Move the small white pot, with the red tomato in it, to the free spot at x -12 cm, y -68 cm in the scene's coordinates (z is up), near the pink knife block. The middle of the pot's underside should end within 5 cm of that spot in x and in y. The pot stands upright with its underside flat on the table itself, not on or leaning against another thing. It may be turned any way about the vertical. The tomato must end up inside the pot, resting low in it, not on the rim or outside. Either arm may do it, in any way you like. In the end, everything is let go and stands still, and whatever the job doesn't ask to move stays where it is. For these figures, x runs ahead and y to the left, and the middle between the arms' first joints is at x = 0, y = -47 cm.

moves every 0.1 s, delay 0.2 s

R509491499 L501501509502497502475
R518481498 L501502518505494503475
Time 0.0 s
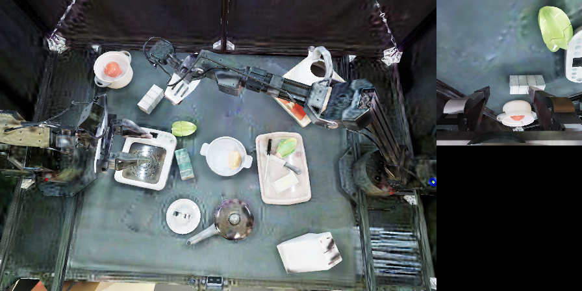C573 R471677348459589521447496415061 L460655294595531497493533594061

R526466498501501501500 L501501525507492504486
R529456499502501503500 L502498528507491505500
R532457500502502502500 L502496528507491505500
R524467502 L503495521506494503500
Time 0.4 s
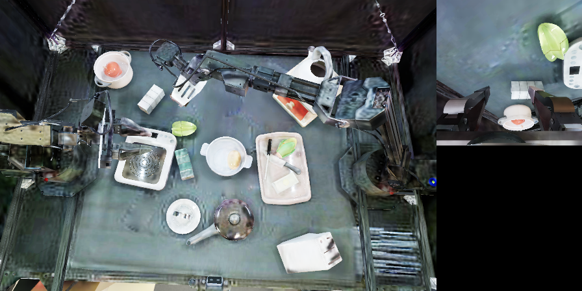C573 R478675345462590520447497415061 L459658300593536505484528595036

R526469503501502502500 L502495521506495503500
R531471501 L501496523507494505500
R535467501 L499497528507493506500
R526473502 L500495521506495504500
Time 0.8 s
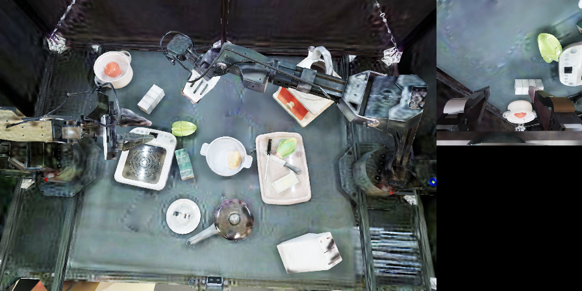C573 R487666344462590522447498415061 L459659308590541516474521594036

R528476502501502501500 L499495521505495504500
R532477500 L497496524505494506500
R537474498 L495497528505493507500
R529480500 L497496521503495505500
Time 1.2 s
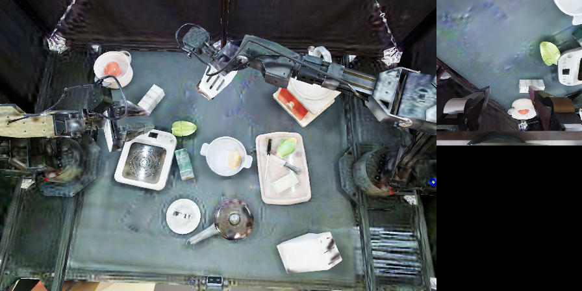C573 R497659343462590522446498416061 L457660316585547525466512593036

R530483501501502501500 L496497520502495505500
R534484499 L495498522503495506500
R540482498500502500500 L493499526503493508500
R530485500 L495497520502495505500
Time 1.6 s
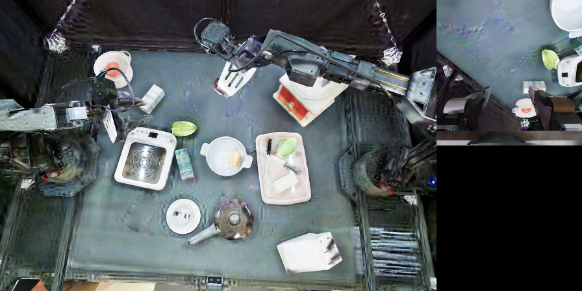C573 R507653342463590523446499416061 L455662323578553533459503591036

R531488499 L494497519503496506500
R535490498500502500500 L491498521503496507500
R541488498 L489500524502495509500
R530492499 L493498519501496506500
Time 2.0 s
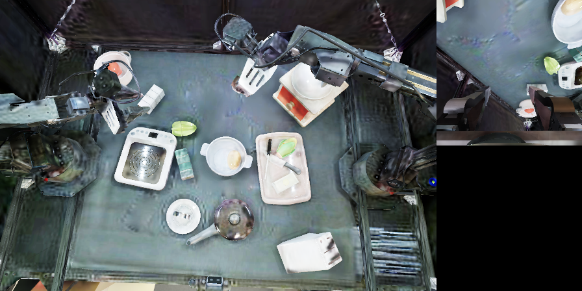C573 R519649340463590524445500416061 L451664330570560539453496588036

R531493499 L491499518500496507500
R535494498500502500500 L489501519501497508500
R541491497 L486502523500496510500
R530494499 L490499518500497507500
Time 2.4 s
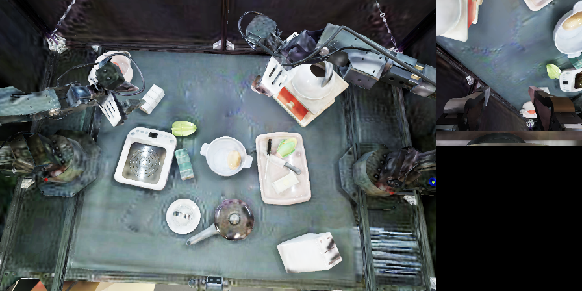C573 R531646339464590525444500417061 L446667337560567543450490586036

R530496499500502499500 L489500516499498506500
R534496498 L486502516498499508500
R540494497 L482504520497498509500
R530497498 L488500516498498506500
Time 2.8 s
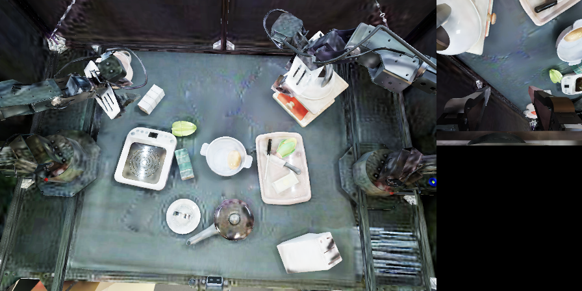C573 R542643337464590526444501417061 L441670342551575543450485585036

R515500500 L484504516495499506500
R504503501 L479508518492502508500
R501504501 L479506518492500507500
R501503502 L482504517492501502500
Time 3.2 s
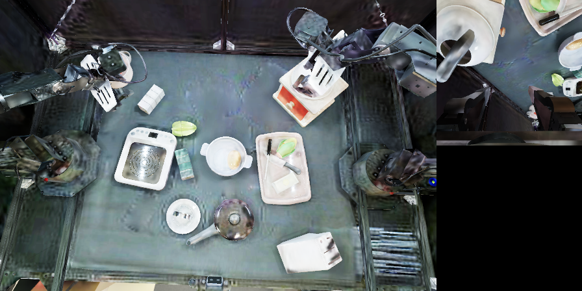C573 R551641336464590527443502418061 L434674347541582539452483586036

R501503502 L487503515492505499500
R501503502 L486503516492504498500
R500503502 L489500514494502497500
R500504502 L494497512497503495500
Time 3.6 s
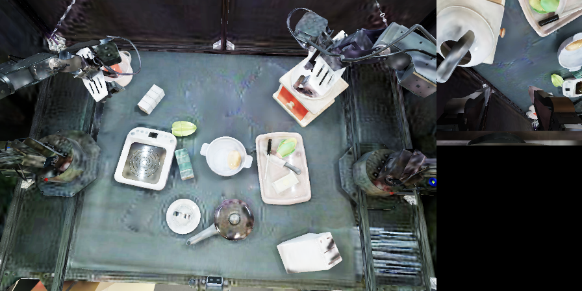C573 R551641336464590526443502418061 L426678352537589527457490590036

R500503502 L497495512499504494500
R500503502 L496495512500503494500
R500503502 L497494512500502494500
R500503502 L498494511500502494500
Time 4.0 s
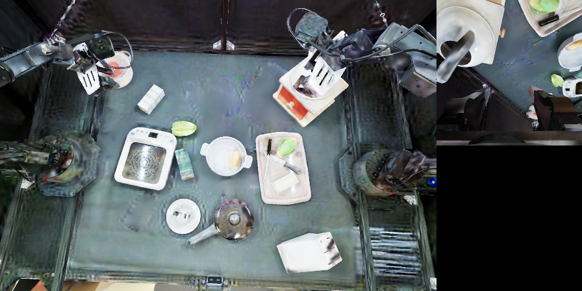C573 R552641336464590526443502418061 L423679355542588521462496592036

R500503502 L498494511500503495500
R500503502 L498494511501503495500
R500503502 L500494508501502496500
R500503502 L501494506
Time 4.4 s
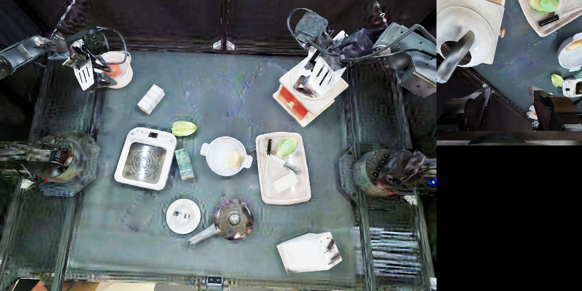C573 R552641336464590526443501418061 L421679358547587518465500594036

R499503501 L503493505
R500503501 L503493505
R500503501 L502494504
R500503501 L502493505
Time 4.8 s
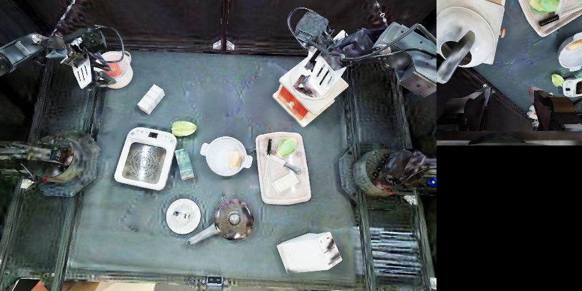C573 R552641336464590526443501418061 L421679359549586517466501594036

R500503501 L502493505
R499503501 L503494504
R500503501 L502494505
R500503501 L503494505
R499503501 L502494505
R500503501 L503493505
R499503501 L502494504
R500503501 L502493505
R499503501 L502494504
R500503501 L502494505
R500503501 L502494505
R500503501 L502494504
R500503501 L502494504
R499503501 L502494504
R499503501 L502494505
R499503501 L502494505
R500503501 L502494504
R499503501 L502495503
R500503501 L501495504
R500503501 L502495503
R500503501 L504508504
R499502501 L507520506
R499503501 L507532504
R499503501 L507539500
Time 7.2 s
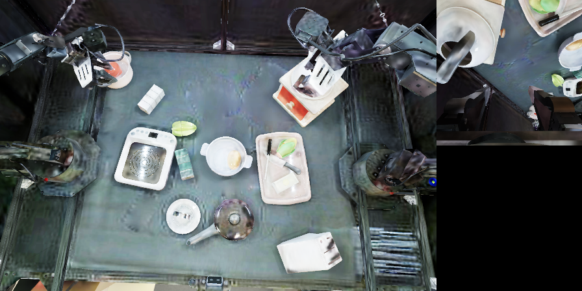C573 R552641336464590526443501418061 L421680361549585518466500594036

R499503501 L505528498
R499502501 L503523496
R499503501 L503523496
R500503501 L502520496
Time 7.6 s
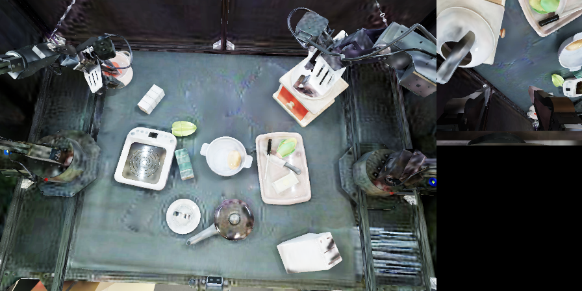C573 R552641336464590526443501418061 L423691362549585519466499594036

R499503501 L502514496
R499502501 L503508495
R499503501 L503504495
R499503501 L502502495499500500464
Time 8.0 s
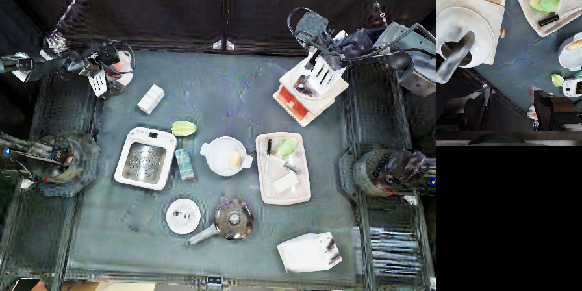C573 R552641336464590526443501418061 L423697363549585519466499594036

R499503501 L502501495499501500464
R499503501 L502501494499501500480
R500502501 L502501494499501500492
L502501495499501500492
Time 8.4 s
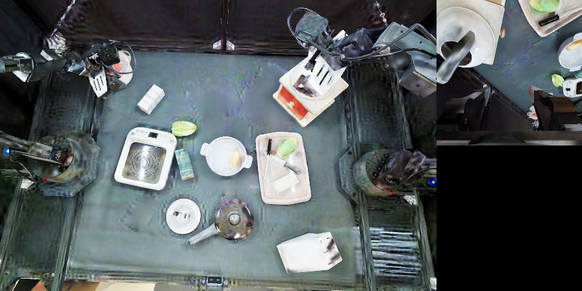C573 R552641336465590526443501418061 L423698363549585519465499594009

L502501494499501499492
L502500495
L502501495
L502501495
L501501495
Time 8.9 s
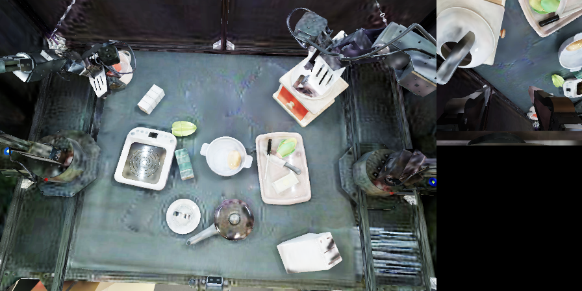C573 R552641336465590526443501418061 L423698363549585519465499594009

L502490494
L501479494
L502459496
L504444500
L507435499503502500492
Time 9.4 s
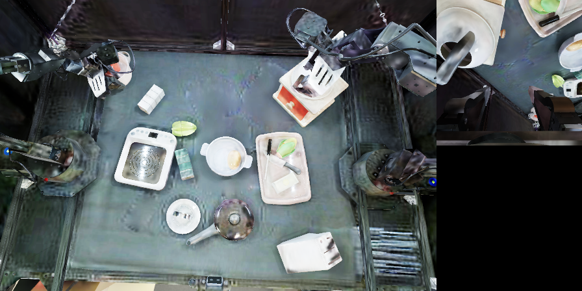C573 R552641336465590526443501418061 L423694361549585517465502594009

L511431495503502500492
L509452496503502500492
L506475498503502500492
L503490501
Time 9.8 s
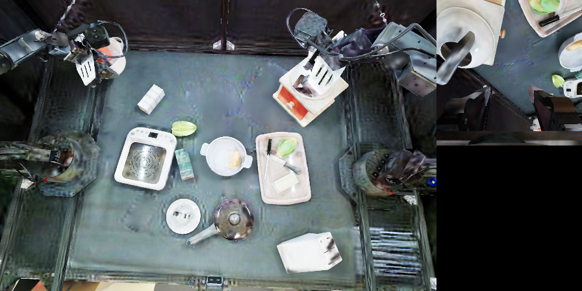C573 R552641336465590526443501418061 L425675359549585517464502593009

L503492503
L503492502
L503492502
L503492502
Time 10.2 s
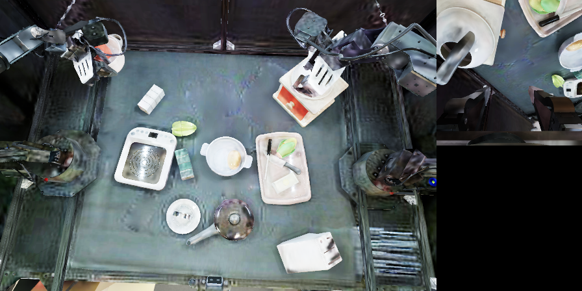C573 R552641336465590526443501418061 L425672359549586517465501594009

L504492503
L503492503
L503492503
L503493503
L503493503
L503493502
L503493503
L503492503
L503493503
L503493503
L503493503
L503492503
L503493503
L503494502
L503494501
L503494501
L503494502
L503494502
L503494502
L503495501
L502495501
L511491492501503500492
L519486484501505500492
L527483476502508499492
L529482473502508499492
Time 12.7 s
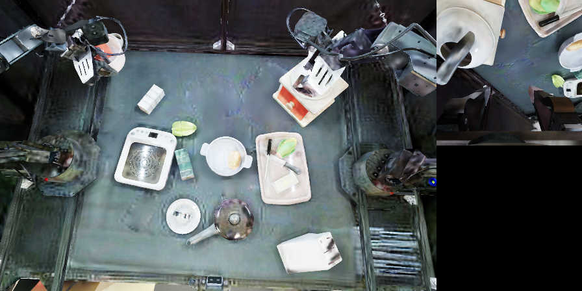C573 R552641336465590526443501418061 L426671357549586516466501594009

L530483471501508499492
L521489480501506500492
L521489480501506500492
L523487478502506500492
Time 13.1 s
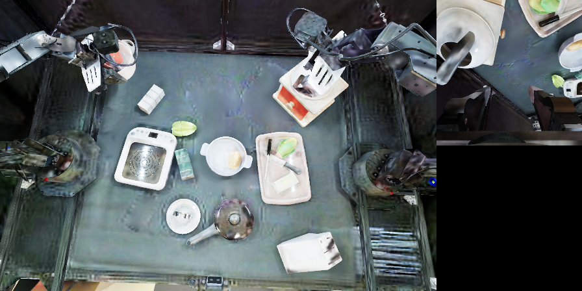C573 R552641336465590526443501418061 L436666348551585512475501597009

L529486473502508499492
L523488481502506499492
L522488482502505499492
L525488480502505499492
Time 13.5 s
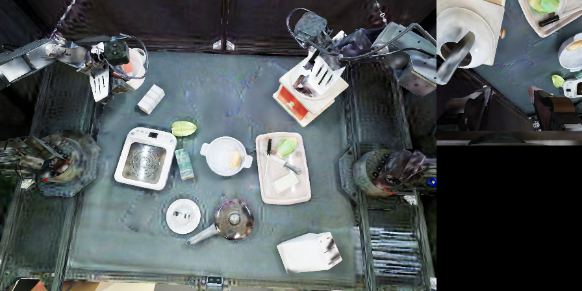C573 R552641336465590526443501418061 L443664339551586508482501598009

L530487473502508498492
L523489480502507498492
L522490482502506499492
L525490480502505499492
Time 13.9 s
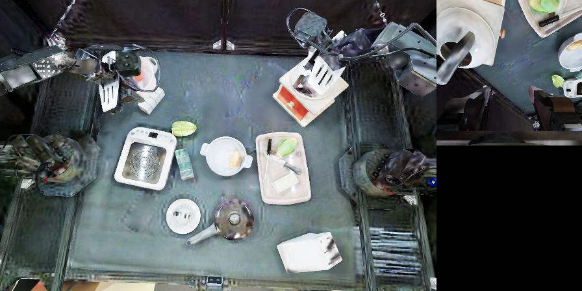C573 R552641336465590526443501418061 L451662330551586504489501599009

L532491473502507499492
L524493479501506499492
L524494481501506499492
L526494480501505499492
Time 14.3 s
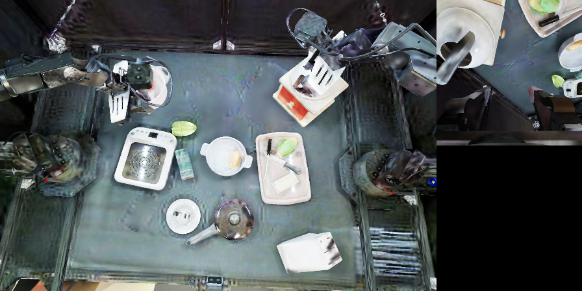C573 R552641336465590526443501418061 L459660322552586501496501600009

L532494473501507499492
L524494479501506498492
L524495479501506498492
L527495478501505499492
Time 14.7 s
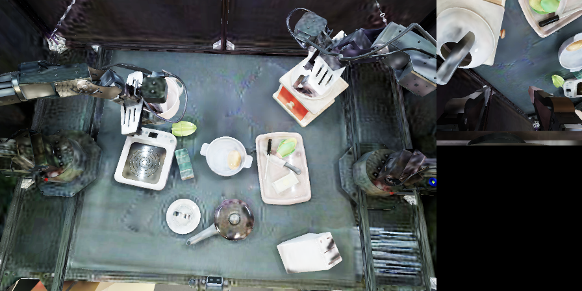C573 R552641336465590526443501418061 L467659313551586497503502600009

L532494471501507499492
L524494478502506498492
L524494480502506498492
L528495478501506498492
